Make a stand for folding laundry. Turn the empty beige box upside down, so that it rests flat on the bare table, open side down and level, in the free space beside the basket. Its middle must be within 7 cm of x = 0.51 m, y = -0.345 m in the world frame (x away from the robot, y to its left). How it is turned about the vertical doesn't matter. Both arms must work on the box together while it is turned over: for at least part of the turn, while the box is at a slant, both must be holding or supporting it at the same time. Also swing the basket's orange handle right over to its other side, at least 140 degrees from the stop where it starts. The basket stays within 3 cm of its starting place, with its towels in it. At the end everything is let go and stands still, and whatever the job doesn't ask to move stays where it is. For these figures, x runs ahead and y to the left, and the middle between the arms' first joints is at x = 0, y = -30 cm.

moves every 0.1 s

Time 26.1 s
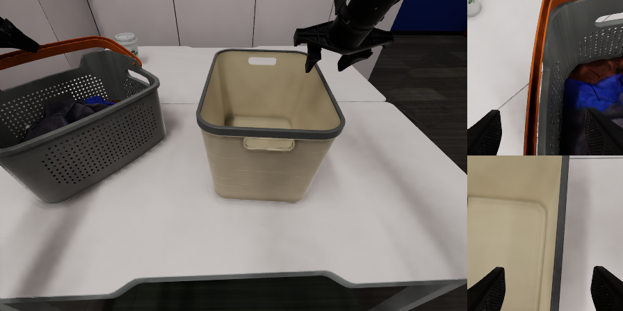C544 R548545364498584554600504498059 L389541385528571565580520444060

R521500498492516518500 L554499504491483474500
R523501496490521523500 L570498504488478467500
R521502494488523527500 L577496503486475463500
R514502491487525530487 L579496498484473462500
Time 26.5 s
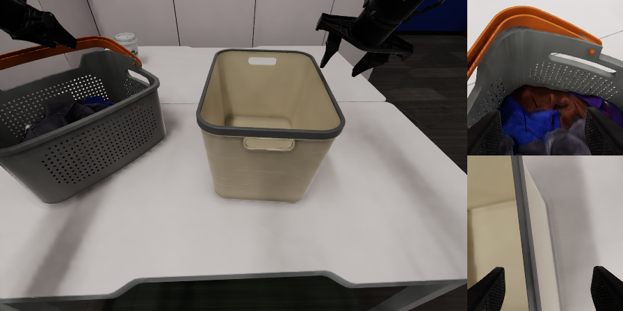C544 R555545363488587547593527474056 L412541384536571561592483465060

R507503488487525531487 L578497494483473462500
R501503486487526531483 L575498489481473462500
R498504484486526531488 L574498486480473462500
R498504482486526532483 L572499482478472463489
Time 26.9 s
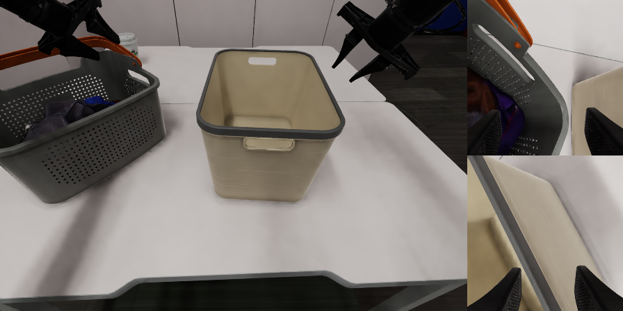C544 R556545359471586542566550443033 L437542379545569556582443503057

R498504482486525532488 L570500478476473464489
R497503483486525532483 L567500474475473465480
R497502483486525532488 L565501471474473466484
R496506484487523530489 L562502468473473468488
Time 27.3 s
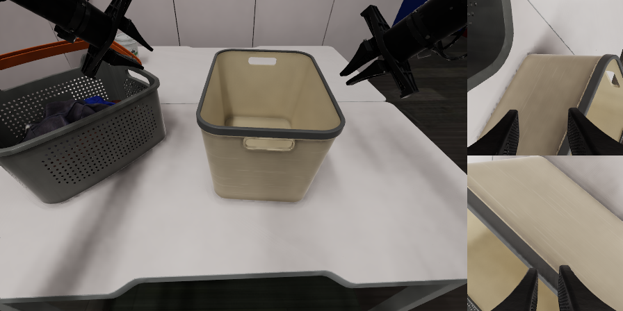C544 R556547353455579542526556422011 L459543368553568550550427547033

R496510486488522528494 L560503466472473469495
R495524491490517521492 L551514469471476474484
R494535496492513515500 L543525473470479478486
R493547499494508508500 L531544483469485487483
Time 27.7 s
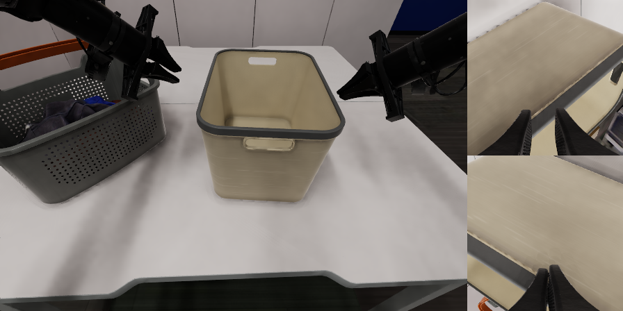C544 R554554349446572543498550413000 L475548357559570542515440579013

R493555501494504504500 L524559490469490493489
R492559502493501502500 L519570496473496498491
R490558502492500501500 L517573498477499500500
R490553501493499501500 L515565499484501501500
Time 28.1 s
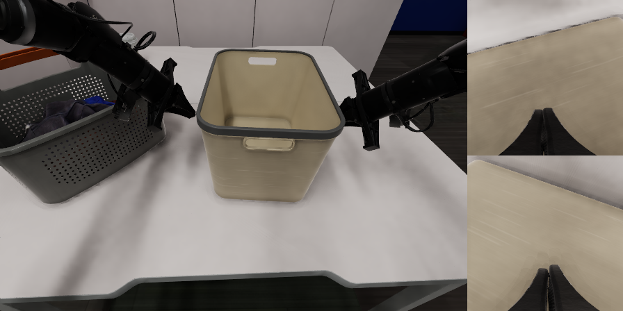C544 R552572350446574539494543410000 L480570354557579523508467594000

R490549501494499501500 L515558500488501500500
R491542500495499501500 L514547501493500499500
R492536500495499501500 L513540502496500499500
R494527499496499501500 L510529503
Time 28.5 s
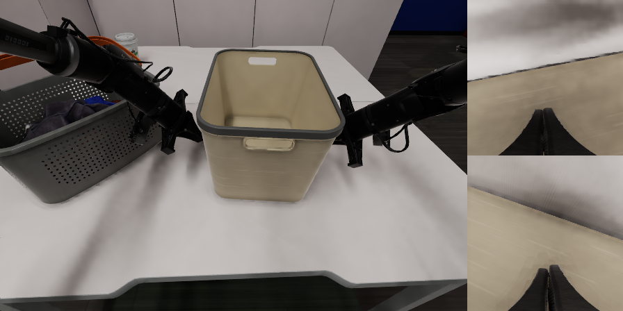C544 R550585350446576536494539408000 L483585353558580515507477597000

R495521499497499501500 L508523502499501500500
R495514498 L506515501
R496509498 L505509501
R497507497 L504505501
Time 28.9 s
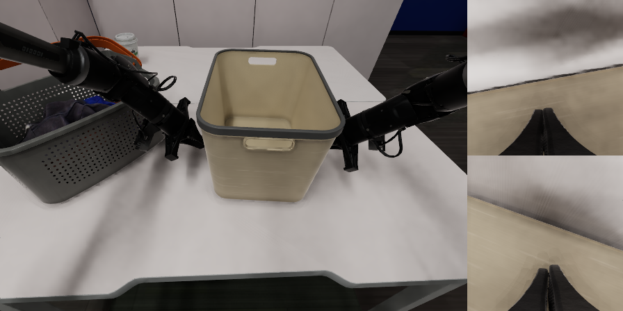C544 R550587350446576536494539408000 L484589353558581514507479598000

R497506497 L504504502
R497506497 L504504502
R497506497 L504504502
R498505498 L503503502
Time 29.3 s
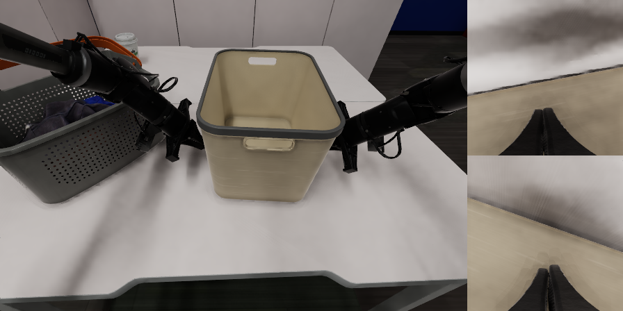C544 R549588350445576535494538408000 L484590353558581514507478597000

R499503498 L502501502
R499501499
hold
hold
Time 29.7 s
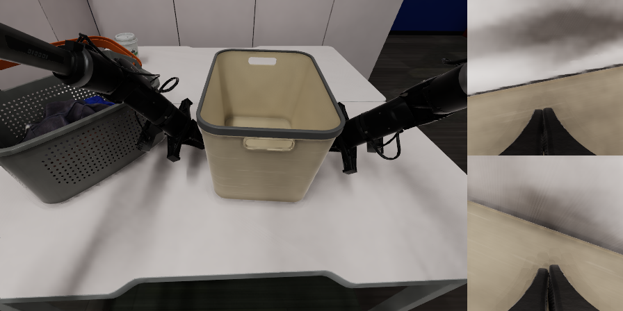C544 R549589350445576534494537407000 L484590353558580514507478597000

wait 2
R494501501 L512501501
R486502503500501500500 L526502502
R476501504 L535502501
R471500505 L536501498
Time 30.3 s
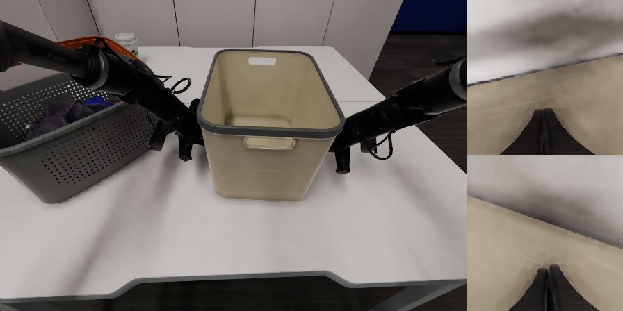C544 R546590351447577536493538408000 L490591356557581516507476597000

R469499503 L533500496
R463498499499498502500 L537498491
R459491493500495504500 L538492485499504498500
R458484489501492506500 L537485481501505497500
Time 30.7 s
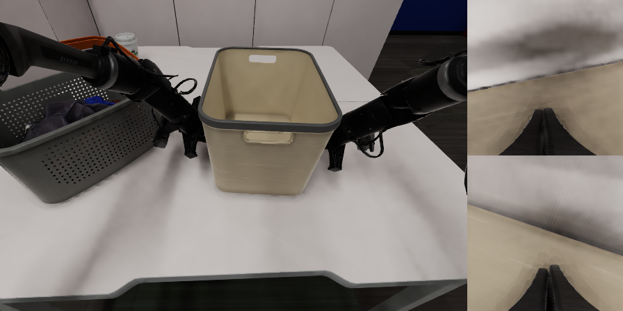C544 R547591355455579542489542410000 L491592360553582520504473596000

R458472484503491507500 L536473476504505496500
R457460480505490507500 L535460473507506496500
R457449480508489507500 L535449471510507495500
R457444481510489507500 L535441472513507494500
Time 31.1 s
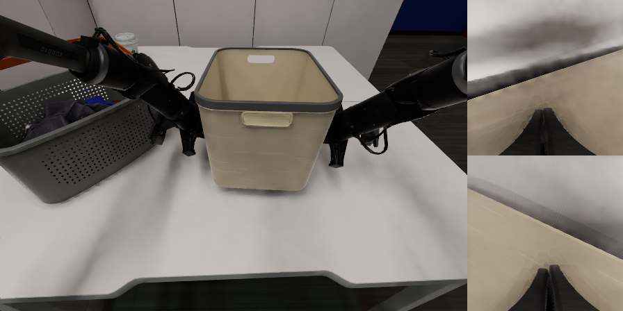C544 R546583354457576548488548413000 L490586359552581528503466594000

R458443480510489507500 L534439472513507494500
R458444479510488506500 L534441470513508495500
R457445478510487506500 L535441470513509495500
R457446477510486505500 L534442469514510495500
